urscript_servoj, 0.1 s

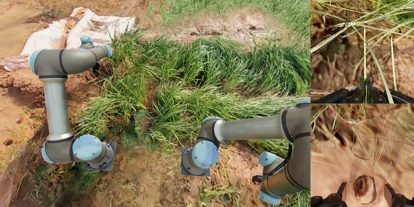R joints -24 -60 133 -161 -97 -113, -78 -695 78, -10 10 -99, 1 100 10, 64. L joints 96 -36 72 -112 -89 -75, 672 490 87, -25 -1 -97, -96 15 25, 4. Camera -152 -41 1142, 48 1 -88, 6 -100 1
servoj([-0.4236, -1.0553, 2.3281, -2.8065, -1.6978, -1.9796]) # right
rq_move(68) # right
servoj([1.6802, -0.6325, 1.2562, -1.9566, -1.5554, -1.3018]) # left
rq_move(244) # left

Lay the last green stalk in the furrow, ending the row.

servoj([-0.4238, -1.0497, 2.3280, -2.8114, -1.6979, -1.9798]) # right
rq_move(184) # right
servoj([1.6801, -0.6295, 1.2518, -1.9551, -1.5554, -1.3019]) # left
rq_move(208) # left
